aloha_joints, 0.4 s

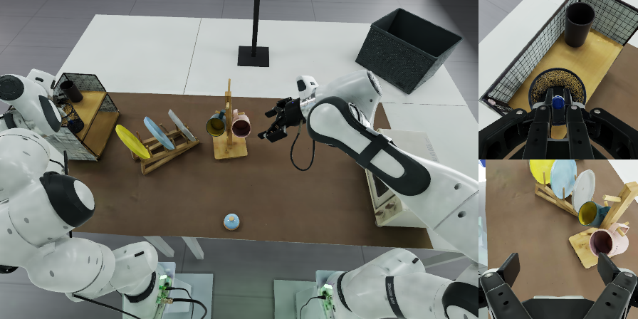R joints 35 -25 -4 -127 39 131 -62, 427 -36 388, 19 68 -71, 97 -26 1, 88. L joints 23 -4 8 -121 2 156 -2, 568 759 297, 54 35 -77, 55 -83 1, 15. Camera -99 23 1020, 53 2 -85, 4 -100 1
[0.398, -0.075, 0.135, -2.119, 0.028, 2.725, -0.032, 0.17, 0.607, -0.431, -0.062, -2.211, 0.675, 2.284, -1.074, 1.00]

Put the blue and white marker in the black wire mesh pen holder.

[0.402, -0.063, 0.136, -2.114, 0.024, 2.732, -0.015, 0.00, 0.607, -0.431, -0.062, -2.211, 0.675, 2.284, -1.074, 1.00]
